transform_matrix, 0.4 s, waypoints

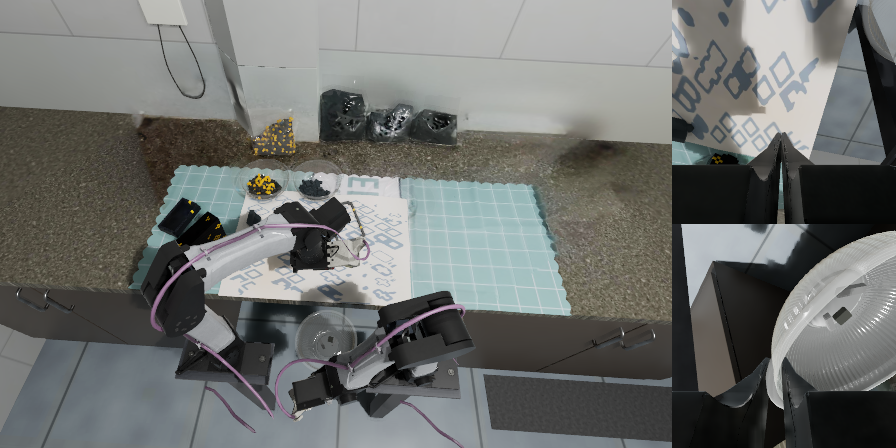R 12 -53 -35, 30 15 -94, 75 57 33, 9. L 209 62 136, 17 -8 -98, -98 -9 -17, 0. Camera -197 -33 952, 55 2 -84, 6 -100 2
right matrix: -0.588 0.749 0.305 0.012 0.806 0.574 0.146 -0.053 -0.066 0.331 -0.941 -0.035; gripper: 0.009
left matrix: 0.076 -0.982 0.173 0.209 -0.993 -0.091 -0.076 0.062 0.091 -0.166 -0.982 0.136; gripper: 0.000

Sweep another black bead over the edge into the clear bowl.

right matrix: -0.576 0.759 0.304 0.008 0.817 0.541 0.199 -0.042 -0.013 0.363 -0.932 0.026; gripper: 0.000
left matrix: 0.235 -0.959 0.158 0.205 -0.956 -0.258 -0.138 0.095 0.173 -0.119 -0.978 0.151
